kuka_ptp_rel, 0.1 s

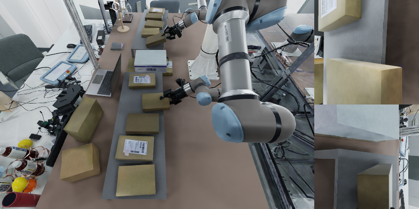R joints 2 -89 126 -83 36 0, 361 -250 180, 82 -2 -57, 57 -1 82, 43. L joints -2 -69 -118 -121 -37 -8, 354 456 112, 80 9 -59, -58 -7 -81, 88. Camera 376 1055 918, 2 -58 -81, -100 -3 0

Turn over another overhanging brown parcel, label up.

R: PTP_REL {A1 0.25, A2 0.09, A3 1.84, A4 -1.67, A5 0.15, A6 2.38}
R: GRIP(2.2)
L: PTP_REL {A1 -0.23, A2 1.35, A3 -2.27, A4 0.55, A5 -0.14, A6 0.32}
L: GRIP(46.3)
